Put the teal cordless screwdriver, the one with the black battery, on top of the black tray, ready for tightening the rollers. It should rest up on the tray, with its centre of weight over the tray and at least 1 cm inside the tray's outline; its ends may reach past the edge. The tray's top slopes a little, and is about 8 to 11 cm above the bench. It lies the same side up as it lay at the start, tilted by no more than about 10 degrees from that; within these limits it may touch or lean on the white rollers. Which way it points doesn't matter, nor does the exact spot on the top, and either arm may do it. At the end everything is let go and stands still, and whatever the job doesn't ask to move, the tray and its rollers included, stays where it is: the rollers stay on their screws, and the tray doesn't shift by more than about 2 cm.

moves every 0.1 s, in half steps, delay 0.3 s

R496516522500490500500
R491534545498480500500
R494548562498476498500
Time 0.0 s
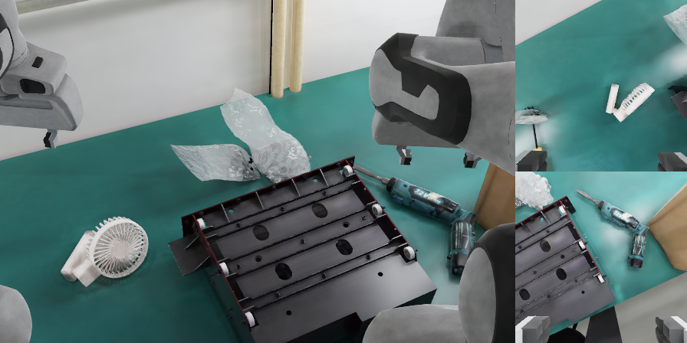C546 R565666418499600500600501494079e559581304 L412665427498600500600502491079e403580312

R502548562498474498500
R505536549498478500500
R507540547498478500500
R509546551498476500500
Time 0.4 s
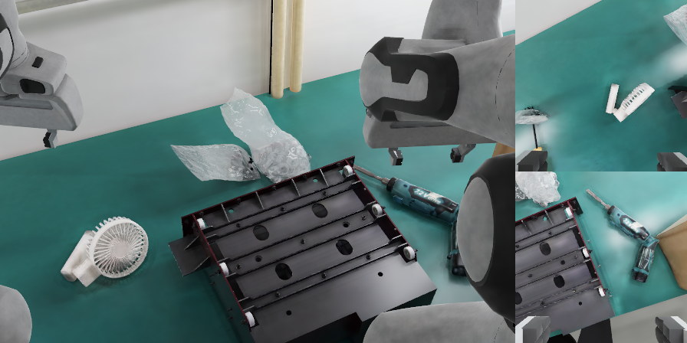C546 R564674427500600499600500509079e560577316 L412665427498600500600502491078e403580312

R509546547500480500500
R514544546500478498500
R518544544498476498500
R518546542498478500500
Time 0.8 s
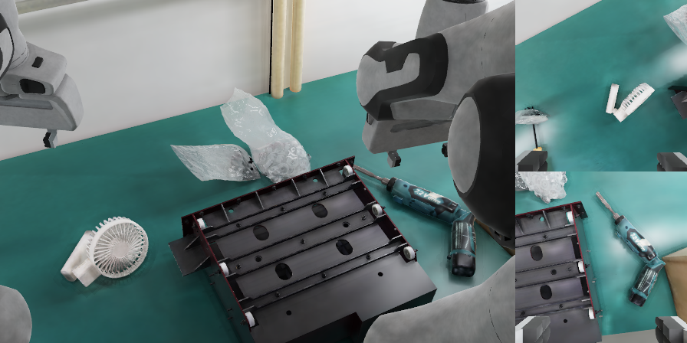C546 R565684438500600498596500528079e562575335 L412665427498600500600502491078e403580312

R520550544498478500500
R520550542500476500500
R520546538498478500500
R525548537498480500500
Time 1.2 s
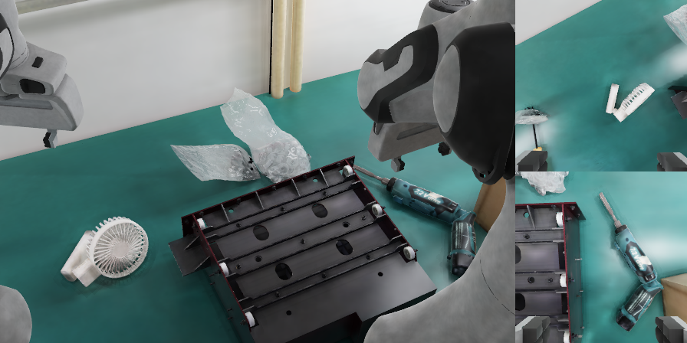C546 R569692445502600497590500543079e562576348 L412665427498600500600502491078e403580312

R527550535498476500500
R527550533500478500500
R529552529500480498500
R532548525500478498500
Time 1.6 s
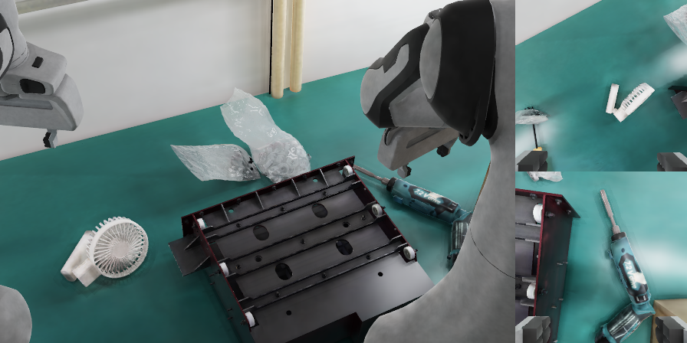C546 R574704454503600496580500560079e562580363 L412665427498600500600502491078e403580312

R532548521498480500500
R521530516498488500500
R513522509500490500500
R512520503500488500500
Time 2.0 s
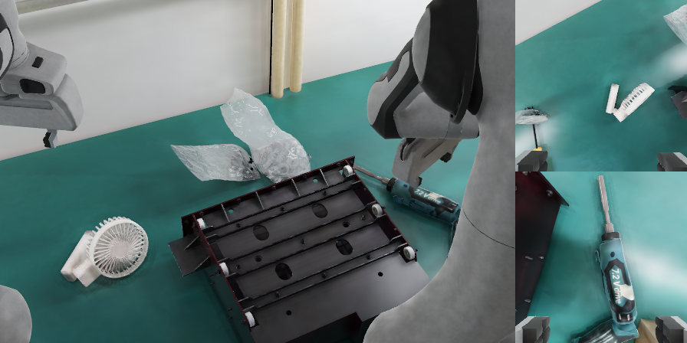C546 R579713458505600496571500571079e564584373 L412665427498600500600502491078e403580312

R520528500500490500500
R518524504500492500500
R510514505500494500500
R508512505500494500500
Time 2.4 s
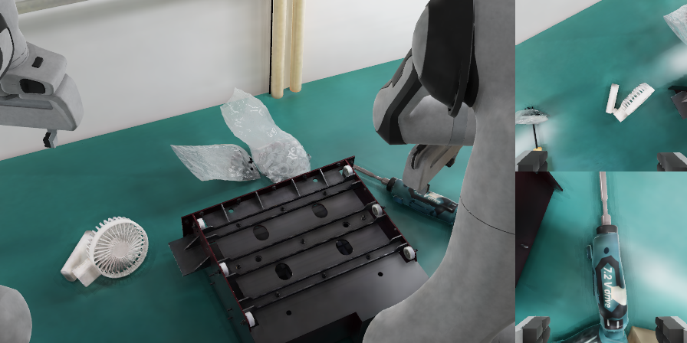C546 R583718459505600495565500576079e565587378 L412665427498600500600502491078e403580312

R510514503500494500500
R510514503500494498500
R510512503
R508510503500496500500
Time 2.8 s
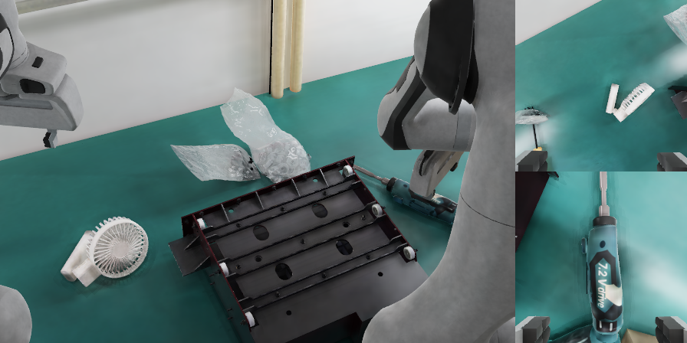C546 R586722460505600496561501580079e566589381 L412665427498600500600502491078e403580312

R506508501
R502504502
hold
hold
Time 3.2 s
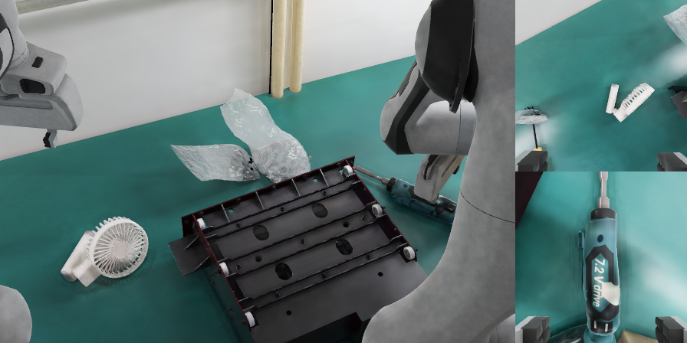C546 R587723460506600495558500581079e567590382 L412665427498600500600502491078e403580312

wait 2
R500530500500502500500
R500560502500504500500
R502574500
R502564502
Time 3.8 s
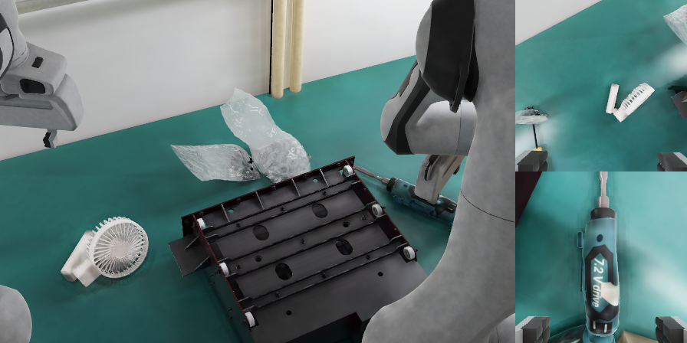C546 R587724460506600495558500581079e567591383 L412665427498600500600502491078e403580312

R502540500
R502530500
R502518500
R500510502
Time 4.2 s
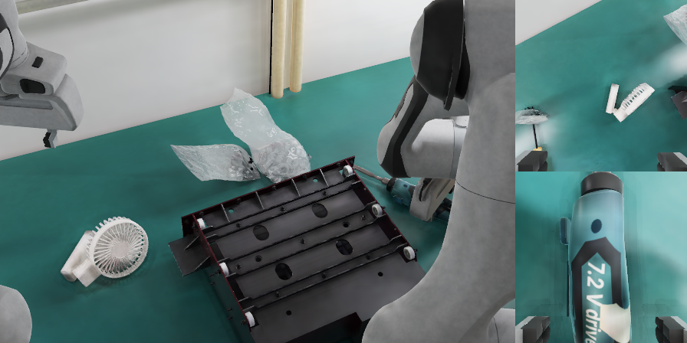C546 R587737459506600495560500580079e568597391 L412665427498600500600502491078e403580312

R500502502500500500460
R500502502500500500460
R500502500500502500460
R498498498502502500460
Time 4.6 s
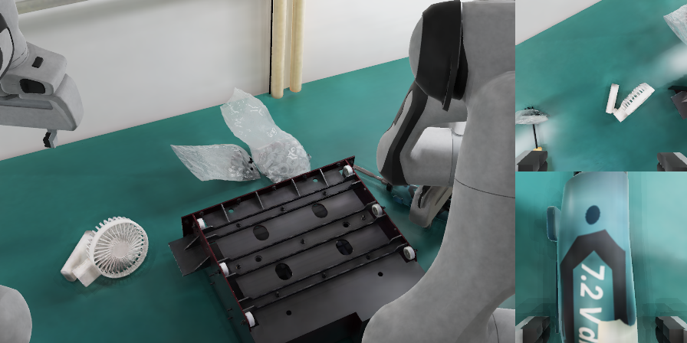C546 R587741459506600495560500580062e569600393 L412665427498600500600502491078e403580312

R498498498500500500460
R498498496500500500460
R494464495
R492430495
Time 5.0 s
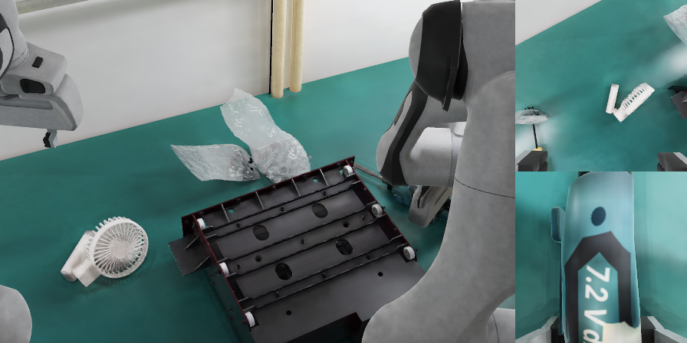C546 R587741459505600496560500580045e569599393 L412665427498600500600502491078e403580312

R490390497
R490380497
R494432495
R498482496
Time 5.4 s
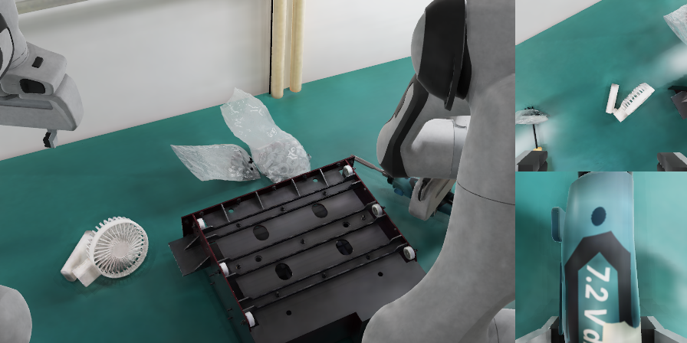C546 R586732459505600496560500580045e568595389 L412665427498600500600502491078e403580312

R502512498
hold
R500488502
R498492498
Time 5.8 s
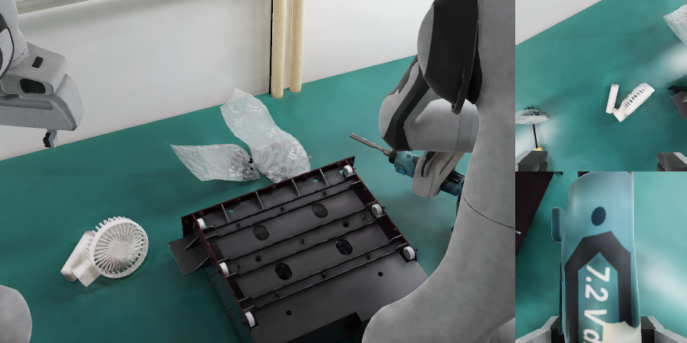C546 R585722459505600495560501580045e566588379 L412665427498600500600502491078e403580312

hold
hold
hold
hold
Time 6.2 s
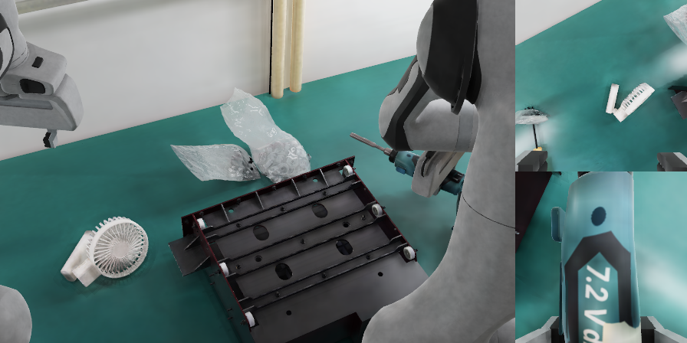C546 R585720459505600495560500580045e566588379 L412665427498600500600502491078e403580312

R491470493
R479440484
R452418461500502500490
R433422443500504500490
R431458443500508500490
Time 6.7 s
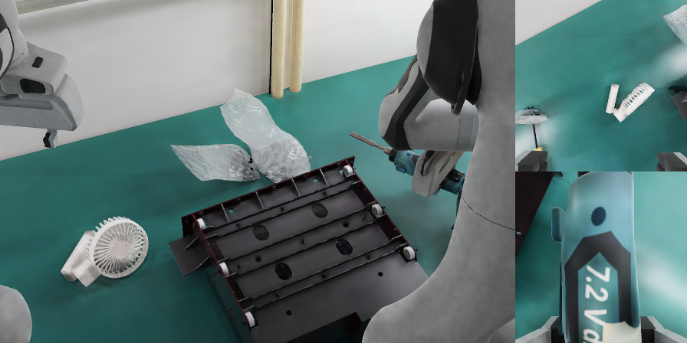C546 R584718458506600496560500580045e566587377 L412665427498600500600502491078e403580312

R442480452502514500490
R452490459502514502490
R465490470502508502490
R461492468502508502490
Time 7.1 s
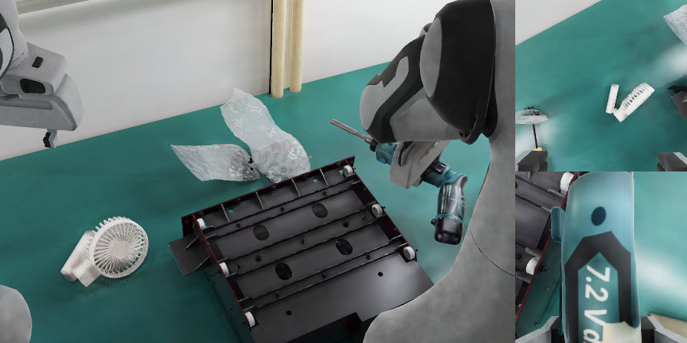C546 R572704448505600496564500577045e562579360 L412665427498600500600502491078e403580312

R453498463502512500490
R440500454502514500490
R457496468504510500490
R465498470502510502490
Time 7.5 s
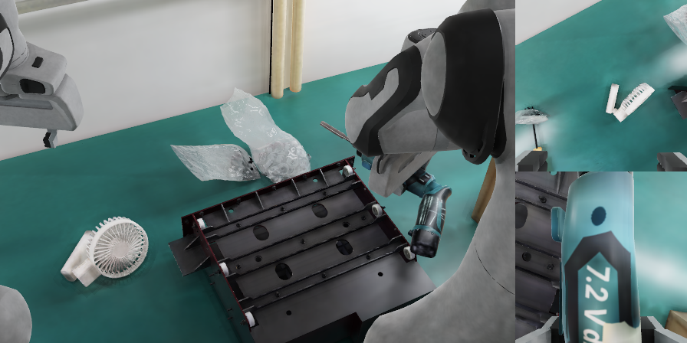C546 R563703441504600497570499571045e561577353 L412665427498600500600502491078e403580312

R457502466502512502490
R438504454502512502490
R457500468504510500490
R467508471502508500490
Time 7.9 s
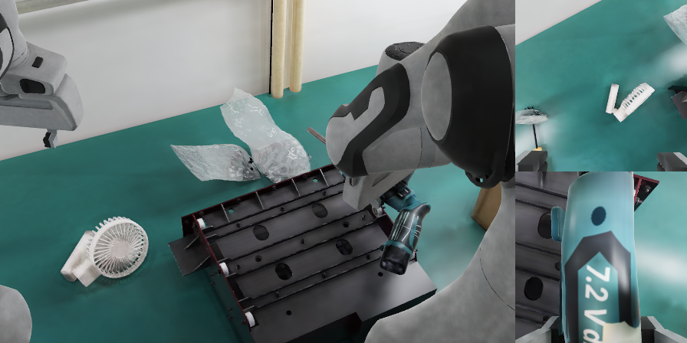C546 R554704434504600498576499565045e559576347 L412665427498600500600502491078e403580312

R461516468502510502490
R446520460502510502490
R459512470502506500490
R479516484
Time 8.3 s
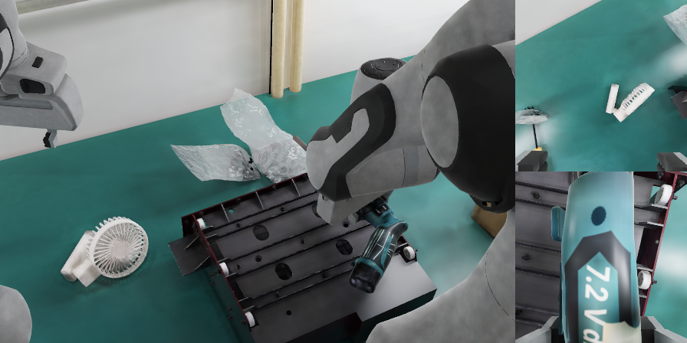C546 R545705427503600499581498559045e558575343 L412665427498600500600502491078e403580312

R489524491
R489530491
R488524495
R492514497
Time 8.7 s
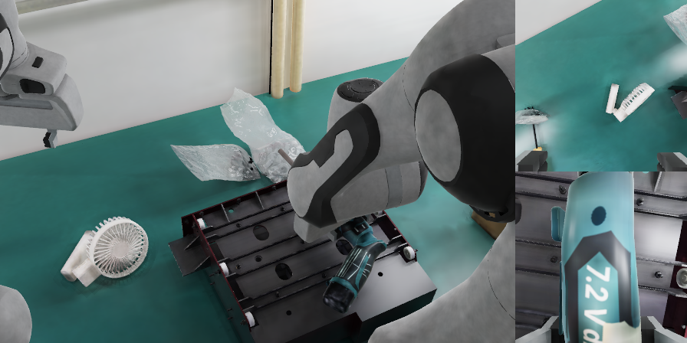C546 R537710421503600499583498556045e556575343 L412665427498600500600502491078e403580312

R492512497
R494510497
R496512500
R500512500
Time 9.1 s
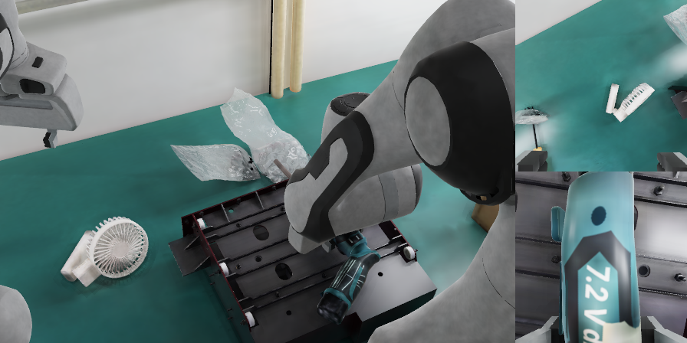C546 R535713420503600499583498556045e555576347 L412665427498600500600502491078e403580312

R500516500
R502512500
R500506502
hold
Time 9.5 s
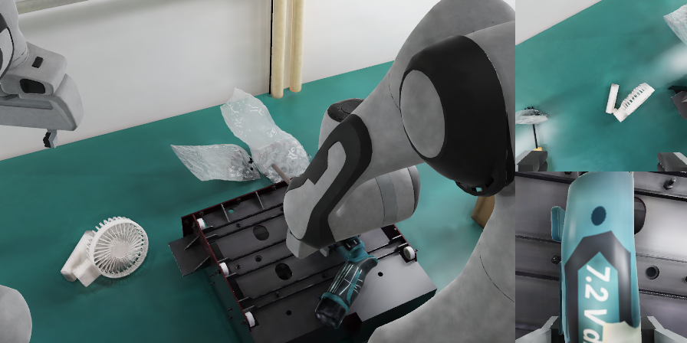C546 R535716419503600499583498556045e555576350 L412665427498600500600502491078e403580312

hold
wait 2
R500500500500500500522
R500500500500500500522
R500500500500500500522
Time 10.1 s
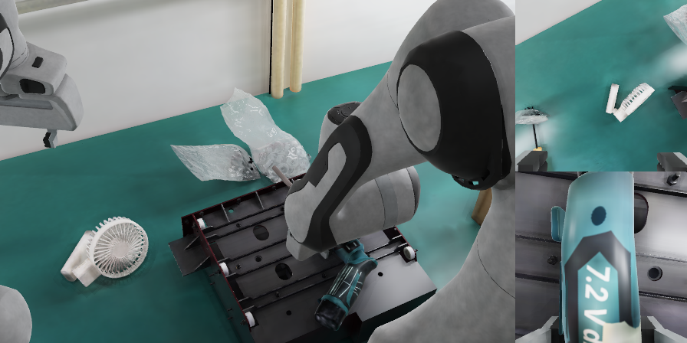C546 R535717419503600500583498556045e555577352 L412665427498600500600502491078e403580312

R502500498500500500505
hold
hold
hold
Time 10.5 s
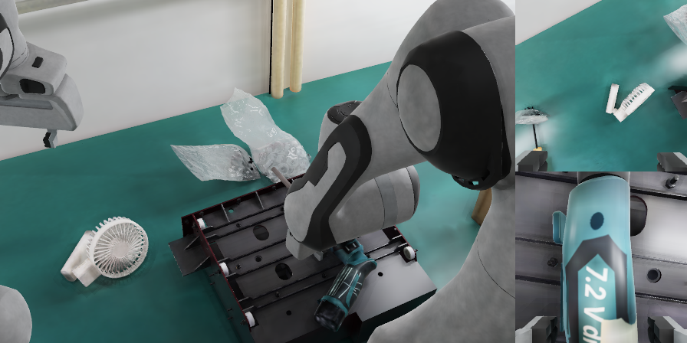C546 R535717420503600500583498556067e555577352 L412665427498600500600502491078e403580312

hold
hold
R498464500500500500512
R498426500500500500512
R496390498500500500508
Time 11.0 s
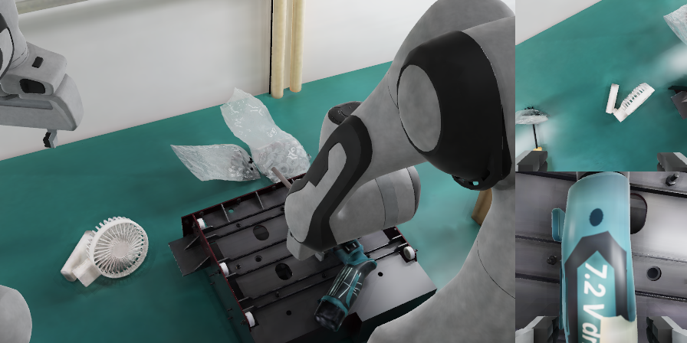C546 R535717419503600500583498556065e555576347 L412665427498600500600502491078e403580312

R494386495
R496438498
R498486500
R498516500
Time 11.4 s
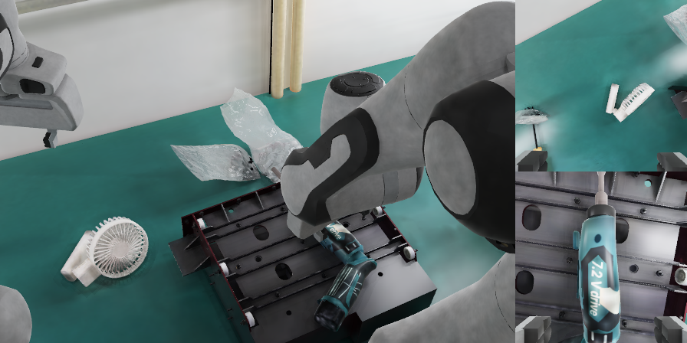C546 R535700420503600501583497556077e557575334 L412665427498600500600502491078e403580312

R498506502
R498496500
hold
hold
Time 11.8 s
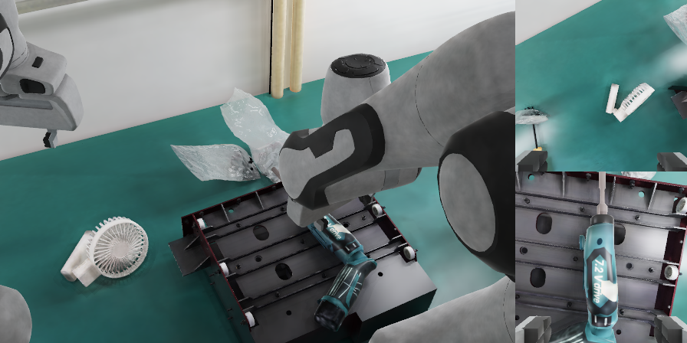C546 R534696420503600501583497556077e558575328 L412665427498600500600502491078e403580312

hold
hold
hold
hold
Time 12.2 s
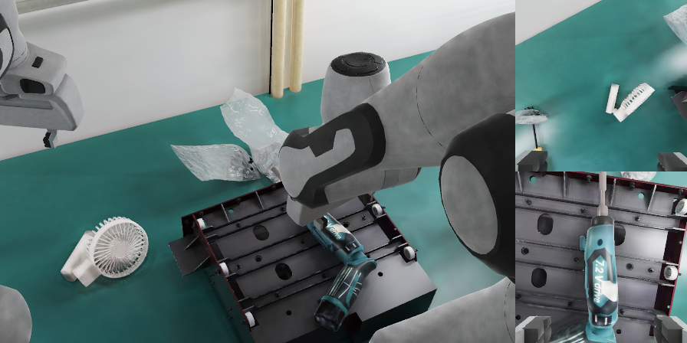C546 R534696419503600500583497556077e558575327 L412665427498600500600502491078e403580312

hold
hold
hold
hold
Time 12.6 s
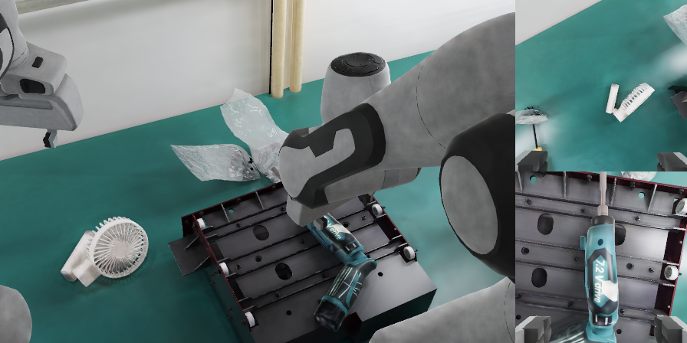C546 R534696419503600500583497556077e558575327 L412665427498600500600502491078e403580312

hold
hold
hold
hold
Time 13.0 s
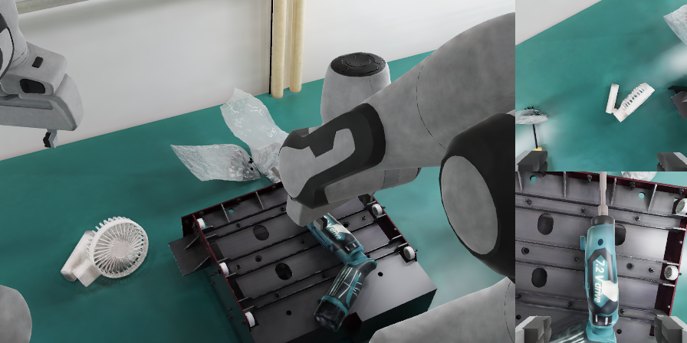C546 R534696419503600500583497556077e558575327 L412665427498600500600502491078e403580312

done
